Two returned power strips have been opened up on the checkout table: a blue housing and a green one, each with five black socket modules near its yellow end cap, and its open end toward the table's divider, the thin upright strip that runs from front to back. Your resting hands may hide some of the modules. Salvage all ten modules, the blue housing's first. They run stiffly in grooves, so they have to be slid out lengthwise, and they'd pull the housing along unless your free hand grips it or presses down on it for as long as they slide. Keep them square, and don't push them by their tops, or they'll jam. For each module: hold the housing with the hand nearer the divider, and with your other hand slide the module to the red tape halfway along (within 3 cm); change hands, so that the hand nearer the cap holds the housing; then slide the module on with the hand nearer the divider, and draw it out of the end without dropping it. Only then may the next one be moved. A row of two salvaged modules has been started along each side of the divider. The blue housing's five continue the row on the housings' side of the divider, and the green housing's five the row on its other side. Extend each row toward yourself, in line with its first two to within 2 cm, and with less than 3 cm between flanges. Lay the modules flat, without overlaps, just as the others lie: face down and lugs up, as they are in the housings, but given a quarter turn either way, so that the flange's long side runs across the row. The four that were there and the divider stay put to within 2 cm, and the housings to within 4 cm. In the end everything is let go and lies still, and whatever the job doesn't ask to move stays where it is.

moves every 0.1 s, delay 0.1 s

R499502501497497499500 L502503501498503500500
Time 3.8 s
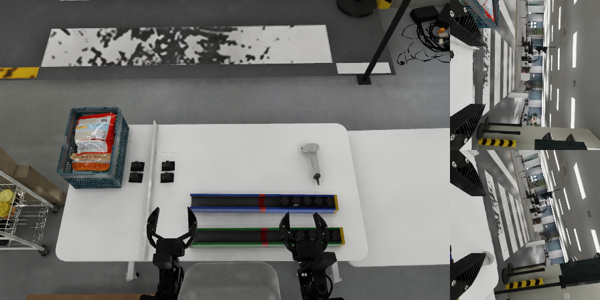C563 R554777340496510599597523502094e570741195 L451768342499499600600498501094e438746195

R499505502495493499500 L505506502497506500500
R499505504492489498500e546491510 L507509504495509501500e462500507
R499509505490486496500e554488515 L509512506493512501500e451499512
R496507506490483495500 L514511506493515502500
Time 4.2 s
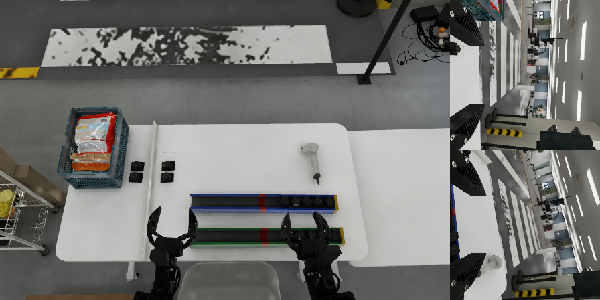C563 R553780341484520597597523511094e580739197 L453772343509506599600497491094e430746196

R497507507489484495500 L513511506493514502500
R499505508490485494500 L510512506494513503500
R498505508491485494500 L509511507494513503500e471498518
R499507508491485493500 L509513507493513503500e471498521
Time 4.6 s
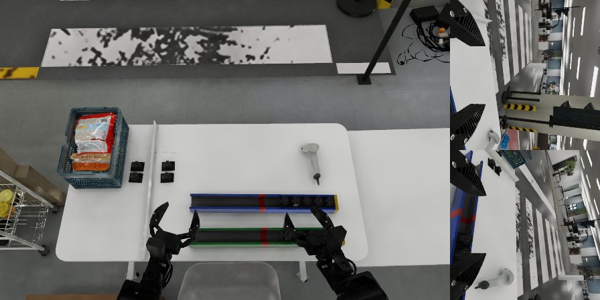C563 R551785342465537586593520530094e597734206 L459778345529517594596498471094e417745202

R499506509491485493500 L511512506493514504500
R500507509490485492500 L512512506494514504500
R500508509491485492500 L511512507494514504500
R499508509492485492500 L511514507494514504500
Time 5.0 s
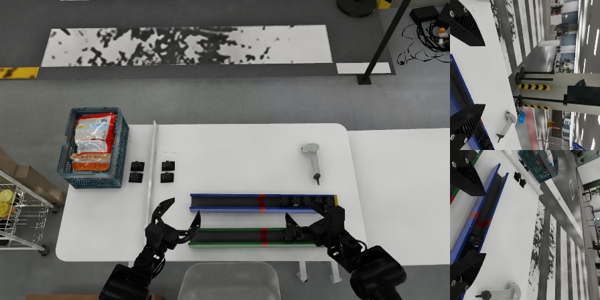C563 R550789344452553569586517547094e608730221 L464783347546528584588498452094e407745211

R499510508491485491500 L510513507494514505500
R498509508492485490500 L510514507494514506500
R498508509492485490500 L511513507494514506500
R498509509493485490500 L511514507495513506500
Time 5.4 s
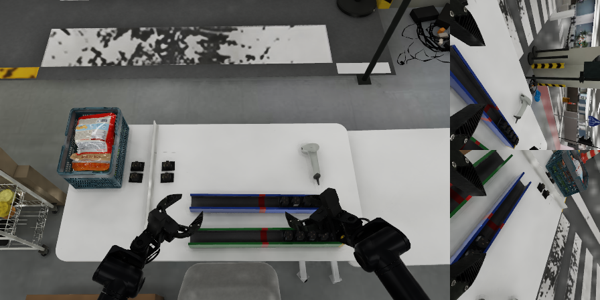C563 R549794346446568549576514564094e614726238 L468790349560539570576499435094e401744223

R499508511494485489500 L511514507495514506500
R499509509493485488500 L511515507495514506500
R498509509494485488500 L510514508496514507500
R497508510495485489500 L510515507496514507500
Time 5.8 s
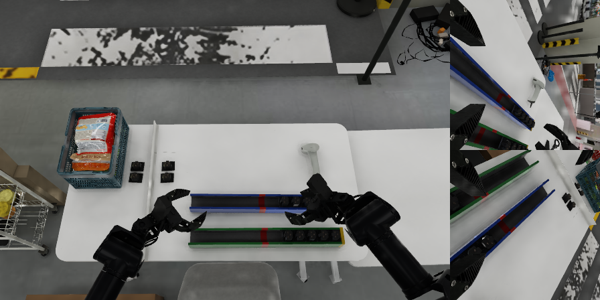C563 R549799348449581529562510578094e614723256 L473796351569549553561499421094e399744237

R496510508495485488500 L510515507496514507500
R498510508496486487500 L510515507496514508500
R497510507496486487500 L512514508496514508500
R498510507496485487500 L513514508497514508500
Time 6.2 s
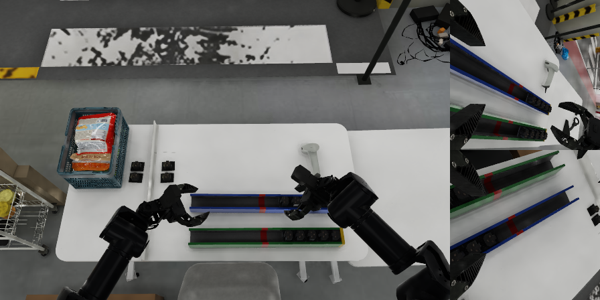C563 R548803350460591513546507589094e608721271 L477802353572560534543500410094e401742251

R497510508497485487500 L512515507498514508500
R498511508498486487500 L512515507498514508500
R498511507499486487500 L512515507498514508500
R499506505499491492500 L508508505499509504500
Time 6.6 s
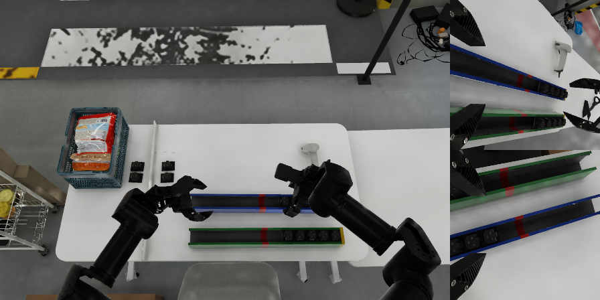C563 R548808353476597503527504596094e601718283 L482809355570569517524500403094e406740265

R499505504500492493500 L506507505499507504500
R502507505500492491500 L505510504499508506500
R497507503500491492500 L509507504500509505500
R499504503500495495500 L504505503500505503500
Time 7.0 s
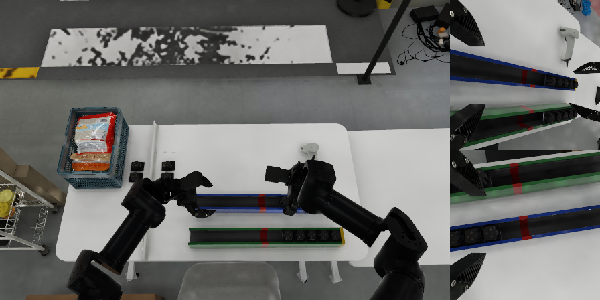C563 R547811355487599500515502599094e596717288 L485812356567574508512500401094e411738274

R501503502500496496500 L503505502500504502500
R501503503500495495500 L504505501500505503500
R499504503500495495500 L505505502500506503500
R499504503501496495500 L505504502500505502500
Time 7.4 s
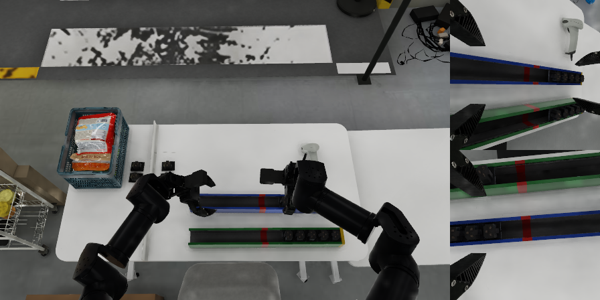C563 R547812355494600499508501600094e593717291 L486814357564577503504500400094e415736278

R500503502501496496500 L503505502500504503500
R500503501500496496500 L503505502500504503500
R501502501500498498500 L503502501
hold
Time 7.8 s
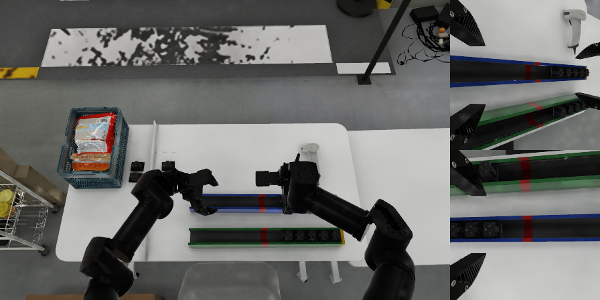C563 R547813356500600500503500600094e590716293 L487816358562579500499501400094e419735281

hold
hold
hold
R501508502500500500478 L501508501
R503516504500499500478 L503517502
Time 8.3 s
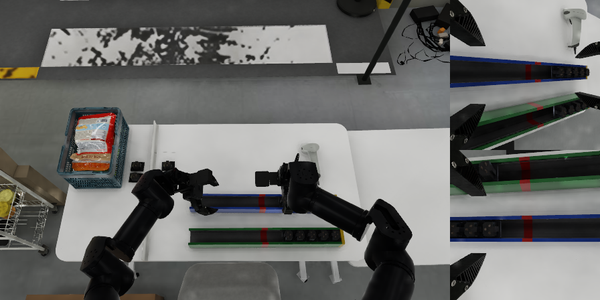C563 R547814357500600500503500600093e590717293 L488817358561579499498501400094e420735282

R504519502500499499481 L503521502
R504516501500500499489 L502518502
R503513501 L500514502
R503511502 L501511502
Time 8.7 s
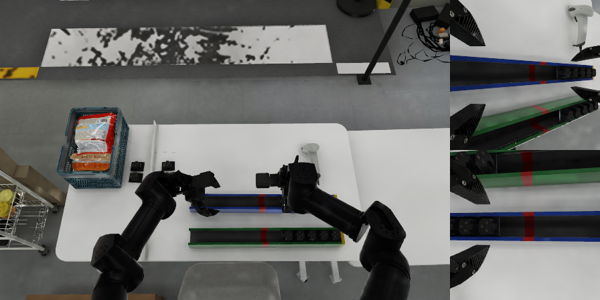C563 R549820358500600500502500600072e588719293 L489824358562579499498501400094e426734285

R502509501 L501509502
R501507501 L501507501
R500506501 L500507501
R500506501 L501507501
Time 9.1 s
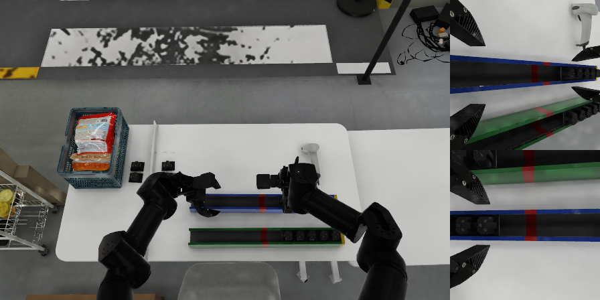C563 R550823358501600500502500600072e586720293 L489827359561579499498500400094e431733287

R501507501 L501507501
R501505501 L500505501
R500502500 L499502501
hold
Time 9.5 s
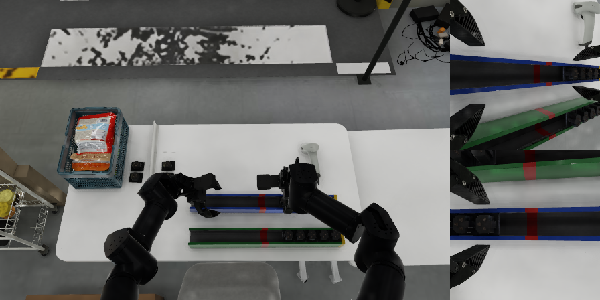C563 R550825359501600500502500600072e585721293 L489830359561579499498500400094e435732289

hold
hold
R498501499500499501460 L501500501500499500460
R497501499500499501460 L502500501500499500460
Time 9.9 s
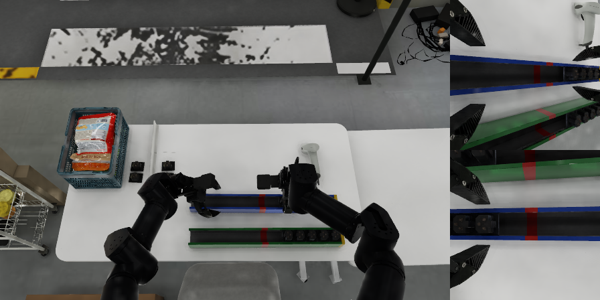C563 R550826359500600500502500600069e585721293 L489830359561579499499500400093e435732289

R499501499499500500460 L501500499500499499460
R499500500500500500460 L499501499500499500460
R499499500500500500465 L499501500500499500460
R500499500500500500469 L499501500500500500460e503498502
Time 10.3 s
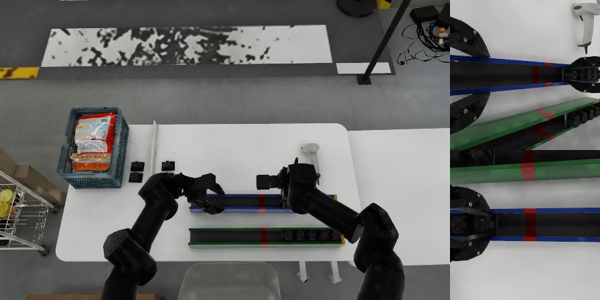C563 R549826359500600500501500600032e585721293 L490829359562579500499501400062e434732288

R491500500500500500469 L499501500500500500460e502498502
R482500500500500500469 L499501500500500500460
R470499500
R468499501
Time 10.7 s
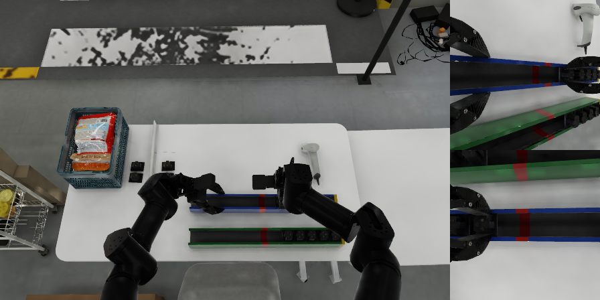C563 R544826359500600500502500600032e582722294 L490829359562578500499501400062e434732289

R475500500
R481500500
R482500501
R480500500
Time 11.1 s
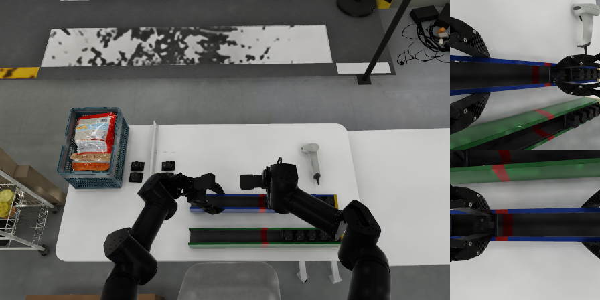C563 R534826359500600500502500600032e575723296 L490829359562578500499501400062e435732289

R489500500
R492500500
R492500501
R490500500
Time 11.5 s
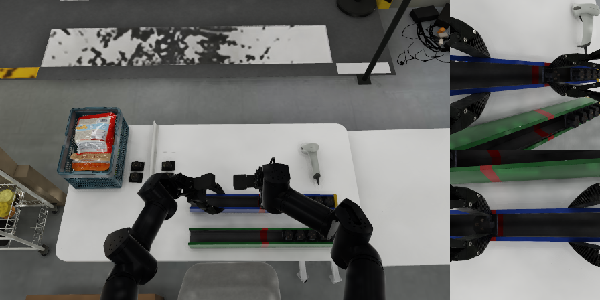C563 R529826359500600500502500600032e571724297 L490829359562578500499501400062e435732289

R493500500
R495500500
R494500500
R493500500
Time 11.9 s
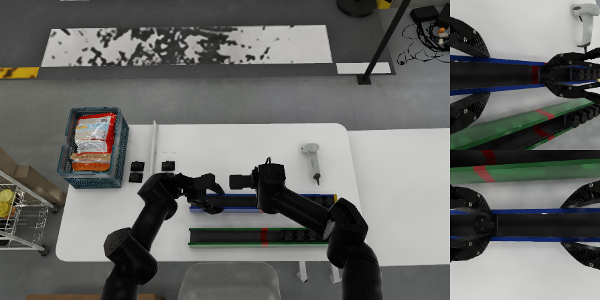C563 R526826359500600500502500600032e568724297 L490829359562578500499501400062e435732289

R494500500
R498500501
hold
hold
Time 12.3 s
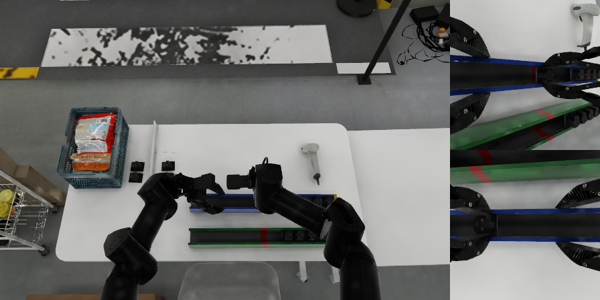C563 R524826359500600500502500600032e567724298 L490829359562578500499501400062e434732289

hold
R500500500500500500540 L500500500500500501514
R500500500500500500540 L500500500500500501510
R512500500500500500540 L509495500500500500508
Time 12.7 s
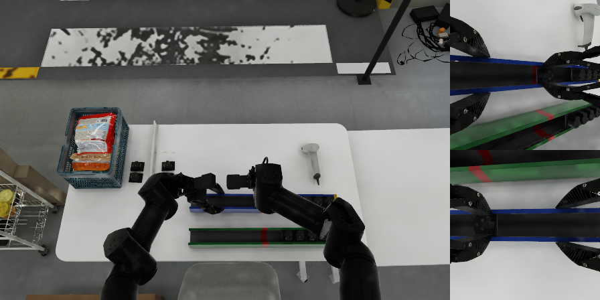C563 R524826359500600500502500600043e568724298 L489830359561579500499501400065e434732288

R523500500500500500540 L520488499
R534501499500500500529 L531484499502501499500
R534500499500500500519 L535484499
R531500499500500500509 L532486499502501499500
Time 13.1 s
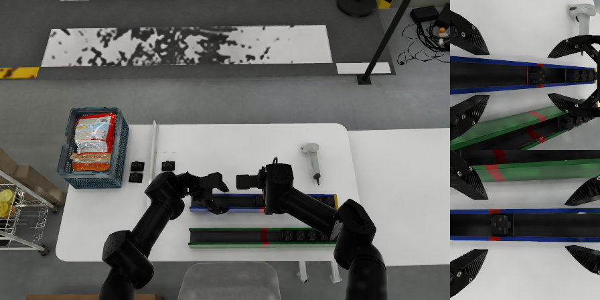C563 R534826359500600500501500600088e574723296 L496826359561579501500501400071e432734286

R530500499 L534489499
R533500499 L536493498502501499500
R526500499 L529495498
R523503499 L526497498e509496505
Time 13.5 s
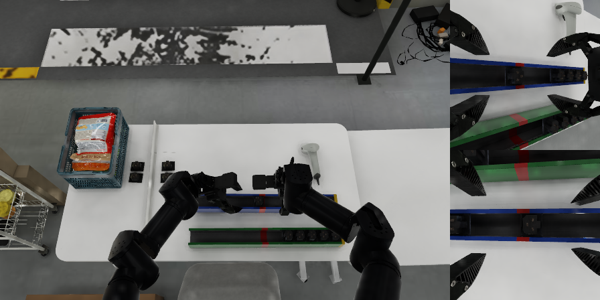C563 R548826359501600500501500600095e583722293 L509823359561579503500504400071e436735286

R521505499 L526499499501500500500e511495506
R520505499 L520497500
R515506500 L517497499
R513507500 L516498500
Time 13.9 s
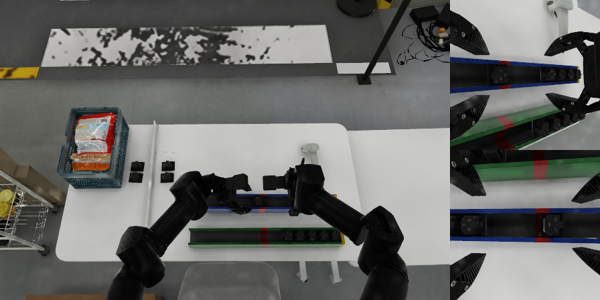C563 R555827359500600500501500600095e587721291 L517824359561579504499505400071e440733288

R516507499 L518497499501500499500
R509504499 L510497500
R506504500 L508498499
R506505500 L511498499
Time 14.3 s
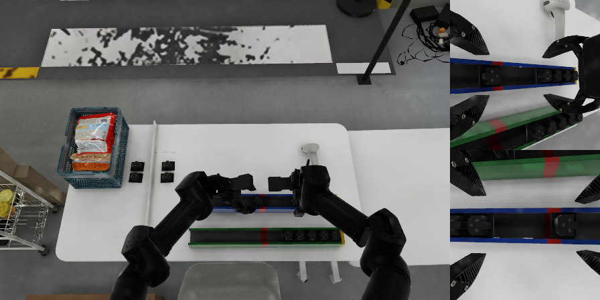C563 R560830358500600500501500600095e589722290 L521824359562579505500506400071e444733288

R507506499 L512498499501501500500
R506505499 L510497500e502495505
R504503500 L507497500e500494505
R504503500 L504498500
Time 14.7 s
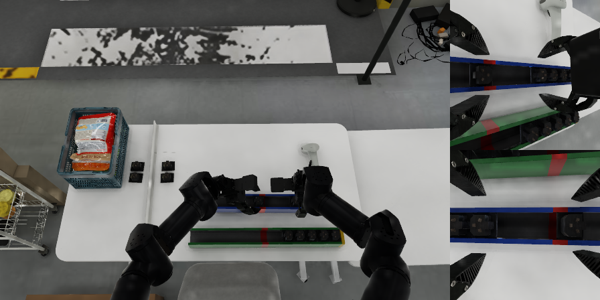C563 R562831358500600500501500600095e589722290 L525823359562578505500507400071e446732289

R505503500 L506498500
R505503500 L508497499
R503502500 L507497500
L504497500
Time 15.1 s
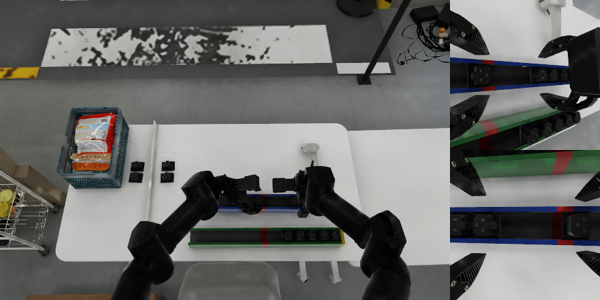C563 R564832358500600500501500600095e589722290 L526824359561579505500507400071e447731289

L504497500
L503497500
L503497499
L503497499
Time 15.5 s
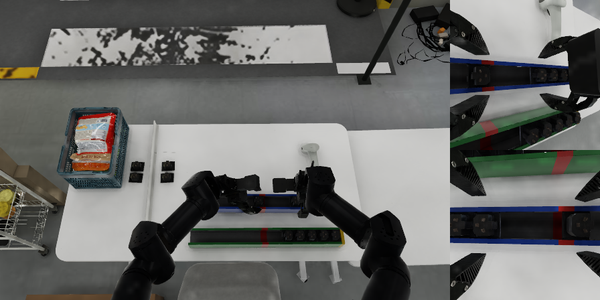C563 R564833358500600500501500600095e589722290 L526824359561579505499507400071e447731290

hold
hold
hold
R500500501500500500460 L499501500500500500460
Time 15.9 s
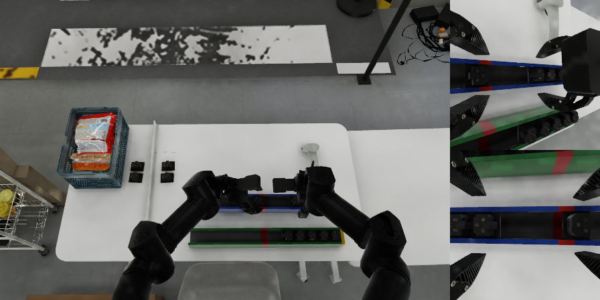C563 R564833358500600500501500600095e589722290 L527823359562579505499507400071e447731290

R500500501500500500460 L499501500500500500460
R500500501500500500460 L500501500500500500460
R499499501500500500460 L501500500500500500460
R499499500500500500460 L501500500500500500464
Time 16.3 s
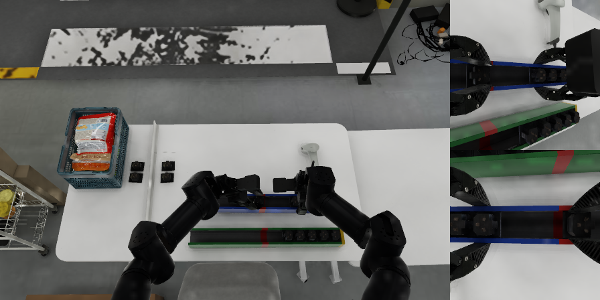C563 R564833359500600500501500600062e589722290 L526823359562579505499507400034e447731290

R499500500500500500460 L501500500500500500468
R499500500500500500460 L490500500499500500468
L480500500497500500468
L468501501496499500490
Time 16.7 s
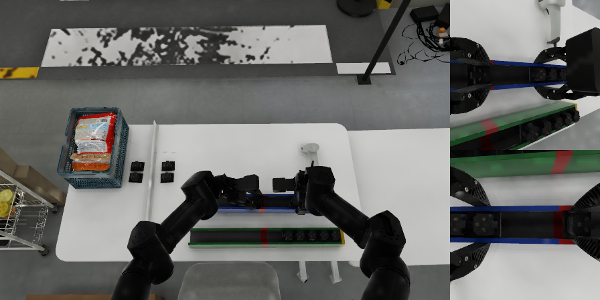C563 R564833358500600500501500600062e589722290 L524823359562579504499506400033e446731290

L463501502496499500490
R502500501 L468501502497499500490
R502500501 L469501502
R502500501 L464501502
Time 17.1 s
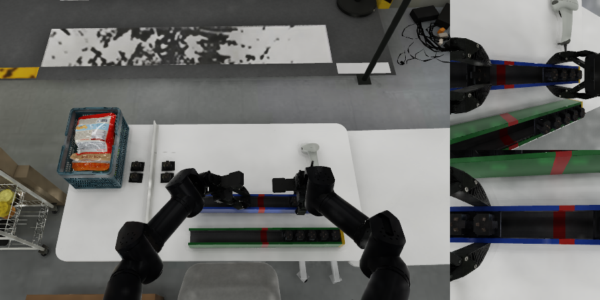C563 R563833358500600500501500600062e589722290 L512823359562579500499501400032e438731290

L467501502e478497500
L469501500
L465501500
L468501501
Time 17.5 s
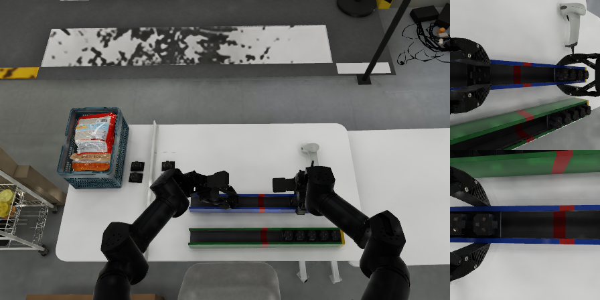C563 R564833358500600500501500600062e589722290 L499823359562578500500501400032e429731289

L469501501
L466501500
L467501501
L467501501
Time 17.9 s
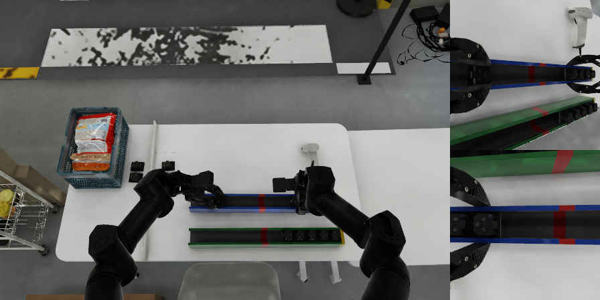C563 R564833359500600500501500600062e589722290 L487823359562579500499501400032e422730288

L465501500
L466502501
L466502501
L464501501501500501490
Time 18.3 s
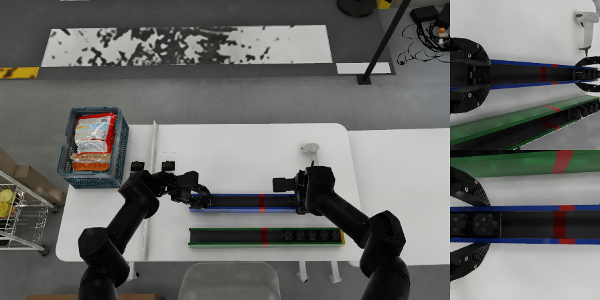C563 R564833359500600500501500600062e589722290 L475823359562578500499501400032e418729287

L465501501
L466501501502499501490
L464501501503499500490
L465502501503499501490
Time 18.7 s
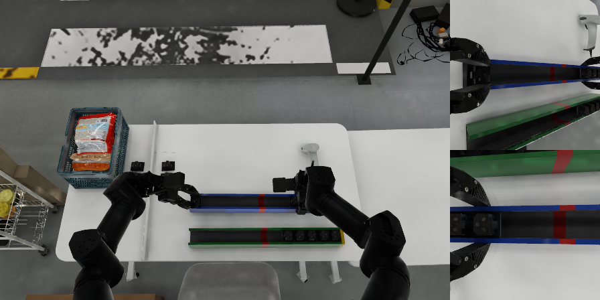C563 R564833359500600500501500600062e589722290 L463823359562578502499504400032e414728286

L466499501
L461496503502499501490
R505500499 L463494507501492501490
R507500499 L477491508500488501490
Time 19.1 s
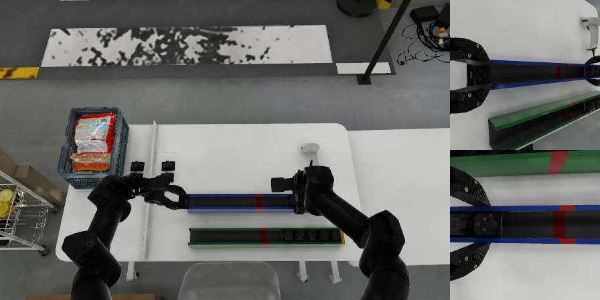C563 R563833359499600500501500600062e588722290 L450822360562578505500506400032e411727285

R498500499 L496490502500487500490
R496500499 L500491502500483499490
R496500499 L497493501499482499490
R496500500 L497494502499483499490
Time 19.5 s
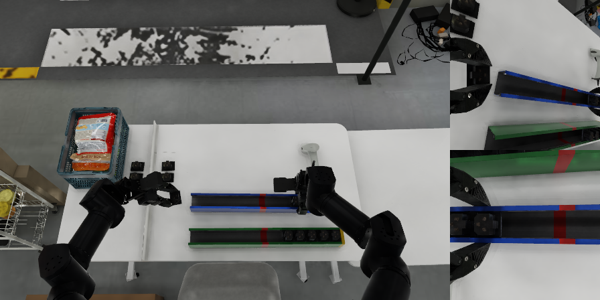C563 R565833359500600500502500600062e589722290 L445819363558579519524506403032e397726275

R497500500 L495496503500482499490e488505479
L493499503500482500490e492507480
L494501503499481499490
L494501505499481499490
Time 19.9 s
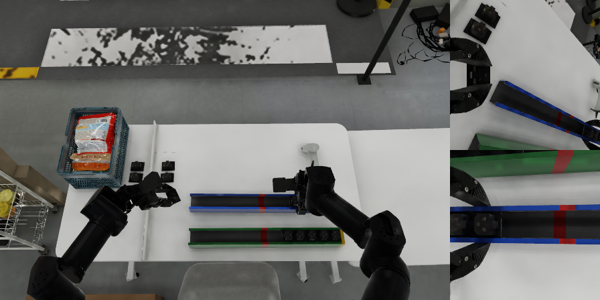C563 R564833359500600500501500600062e589722290 L443819364551579534550505413032e392728267

L493503504499481499490
L492503504499482499490
L492503504499482499490
L494502505500481499490
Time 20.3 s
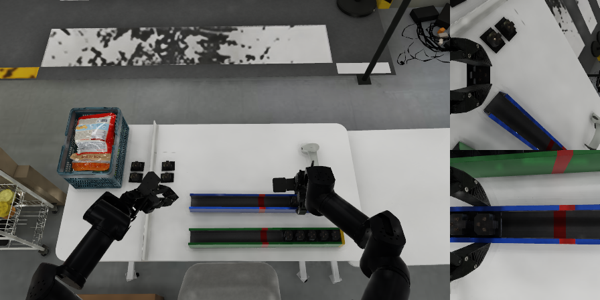C563 R564833359500600500501500600062e589722290 L439821366541579546572503430032e392730263

L495503504500481499490
L495503504500481499490
L494503504500481498490
L493503504500482498490
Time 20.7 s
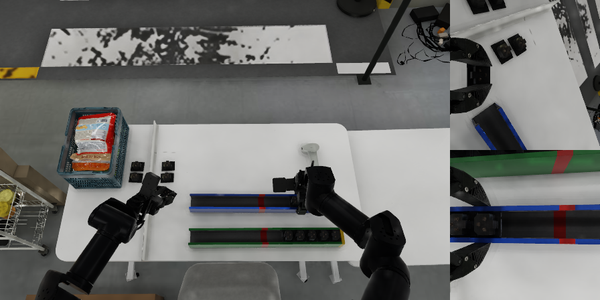C563 R564833359500600500501500600062e589722290 L436822369527579555588502453032e395735259

L492504504499481499490
L494504505499481499490
L498502503500489499490
L497504502500490499490
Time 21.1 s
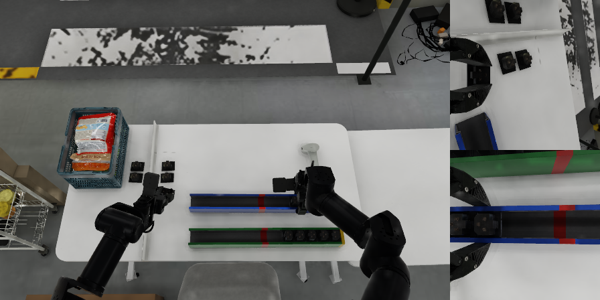C563 R564833359500600500501500600062e589722290 L434824370513579560597501477032e401740257

L495505504500487499490
L499505503500488499490
L497505503500489500490e518511498
L497505504500490499490
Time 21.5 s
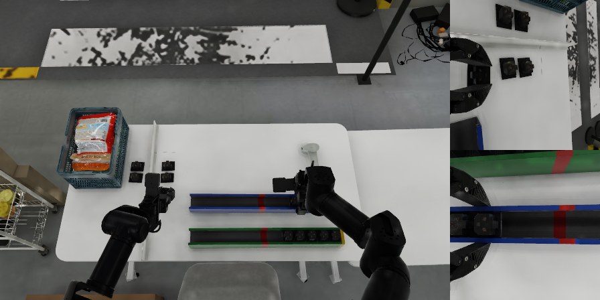C563 R564833359500600500501500600062e589722290 L433825372504579561600501493032e406744256

L498504502500493499490
L497502501500497500490
hold
hold
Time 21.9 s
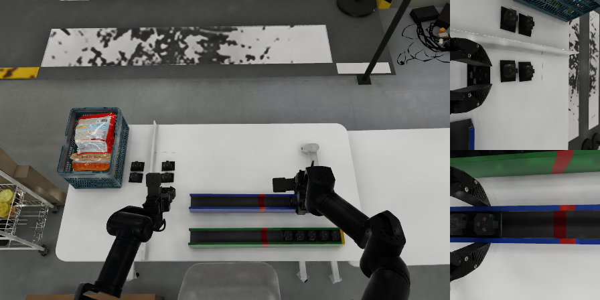C563 R564833359500600500501500600062e589722290 L433827372500579561600500500032e411746256

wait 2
L498504504
L497509508
L497511508
L498510507
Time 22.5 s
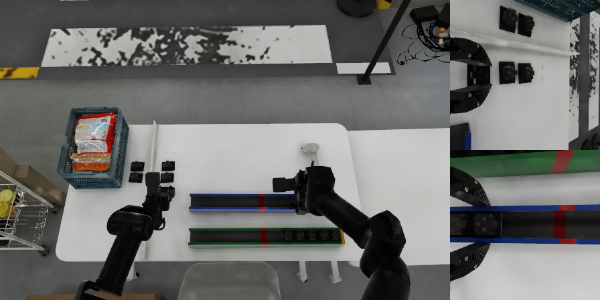C563 R564833359500600500501500600062e589722290 L432829374499579562600500501032e412746258

L498508506
L499506505
L499506504
L499506504
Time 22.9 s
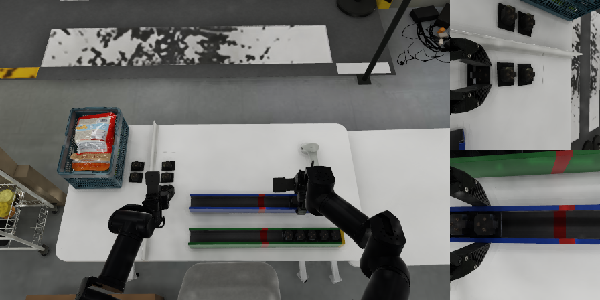C563 R564833359500600500501500600062e589722290 L431832376499579562600500501032e413746261

L499506504
L499505504
L500503502
L500500501
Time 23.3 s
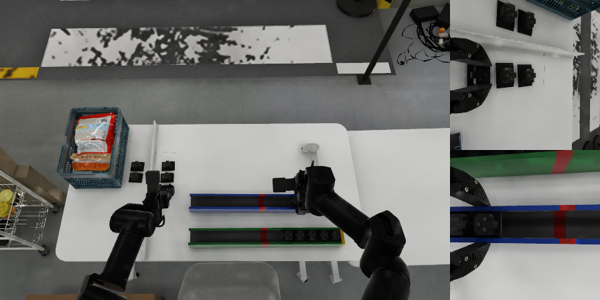C563 R564833359500600500501500600062e589722290 L430834378499579561600500501032e414745263

hold
hold
R500500500500500500514 L501499501500500500540
R500499500500500500511 L501499501500500500540
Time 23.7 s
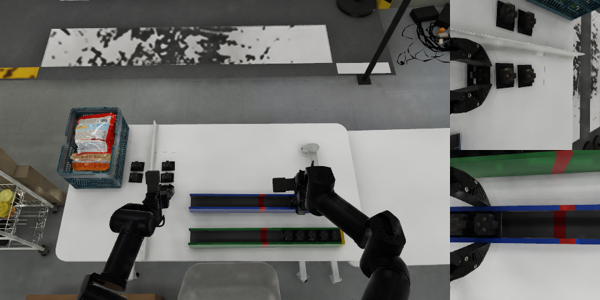C563 R564833359500600500501500600062e589722290 L430834378499579561600500501033e414745263

R498490500500500500509 L501489500500500500540
R495481500500500500505 L500479499500500500540
R493482501 L504470499501504500529
R491488501 L512468497500508500519
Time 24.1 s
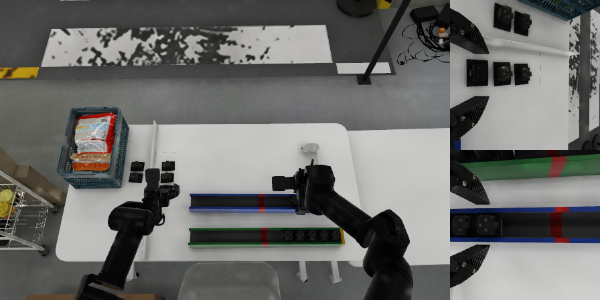C563 R562828359500600500502500600072e590721290 L431829378500579561600500500079e412745262

R494493499 L511475497500507500509
R497497500 L516486497501511500500
L524495493501517500500
L528500490500519501500
